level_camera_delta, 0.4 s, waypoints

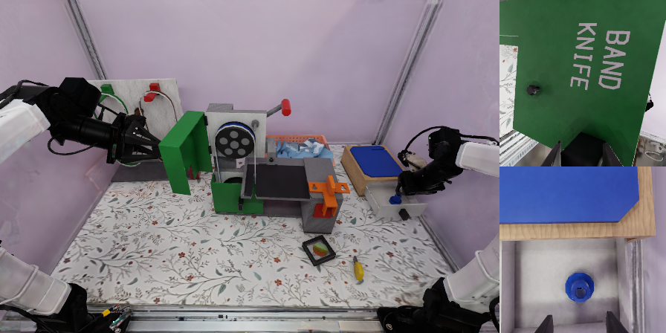R 489 547 532, 1 90 44, 100 -4 6, 41. L -223 322 451, 90 43 12, 42 -91 6, 35. Camera 647, -1 64 77, 100 1 0

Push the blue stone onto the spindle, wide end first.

R500527510492500502499 L500500500500500500495
